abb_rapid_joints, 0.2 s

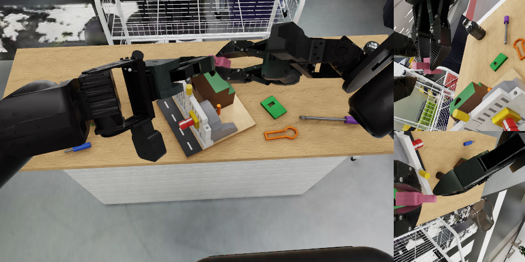R joints -47 -42 40 -116 -22 43 41, 550 -18 328, 44 75 -50, 87 -23 43, 20. L joints -54 49 -46 -117 -60 -33 -40, 533 17 355, 62 -64 -44, 43 76 -50, 28. Camera 136 55 827, 45 -2 -89, -5 -100 0
T_ROB_R: MoveAbsJ [-47.2,-42.4,40.1,-116.1,-21.5,43.1,40.8], vmax, fine, tool0;
T_ROB_R: g_MoveTo 19.8;
T_ROB_L: MoveAbsJ [-53.9,49.4,-46.3,-116.6,-59.6,-32.8,-39.7], vmax, fine, tool0;
T_ROB_L: g_MoveTo 27.9;

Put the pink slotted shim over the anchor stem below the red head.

T_ROB_R: g_MoveTo 0.0;
T_ROB_L: MoveAbsJ [-54.2,48.2,-47.0,-115.4,-60.5,-32.8,-39.4], vmax, fine, tool0;
T_ROB_L: g_MoveTo 27.5;
